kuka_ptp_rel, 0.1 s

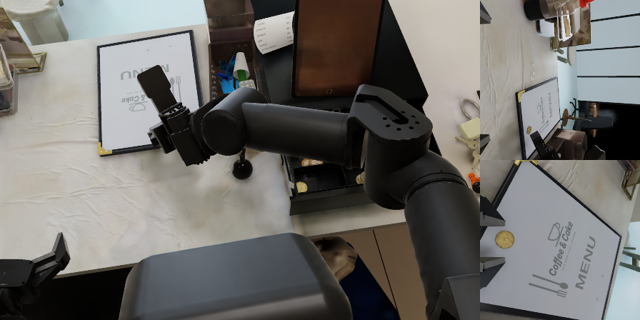R joints -72 -12 90 -73 -102 27 -43, 565 91 57, 59 28 -75, 43 -90 1, 36. L joints 52 23 24 -143 31 16 -4, 338 317 146, 95 -15 -27, -15 -99 0, 107. Camera 7 -9 891, 48 -5 -88, -14 -99 -2

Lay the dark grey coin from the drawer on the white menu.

R: PTP_REL {A1 0.04, A2 -3.43, A3 -1.33, A4 -5.40, A5 -3.84, A6 1.11, A7 -5.23}
R: GRIP(36.1)
